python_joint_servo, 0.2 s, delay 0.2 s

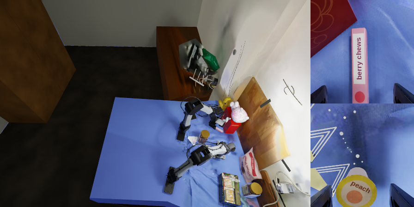R joints 40 126 99 -57 -8 -50, 331 73 44, 0 17 -98, 100 1 1, 62. L joints 33 90 47 -23 18 53, 311 371 57, 50 -5 -86, -36 -92 -16, 71. Camera -34 -550 1382, -19 59 -78, 95 30 0
right.servo_j([0.693, 2.197, 1.731, -0.988, -0.132, -0.879])
right.gripper.move(0.062)
left.servo_j([0.582, 1.568, 0.827, -0.403, 0.322, 0.927])
left.gripper.move(0.071)

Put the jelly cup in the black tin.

right.servo_j([0.693, 2.216, 1.725, -0.985, -0.132, -0.879])
right.gripper.move(0.061)
left.gripper.move(0.072)
